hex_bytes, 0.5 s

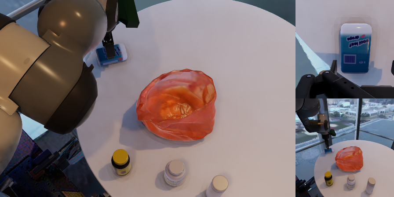R -132 923 707, 0 100 1, 26 1 -97, 89. Camera 995, 0 87 49, 100 0 0

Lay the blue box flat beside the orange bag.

8018027FC800800800000
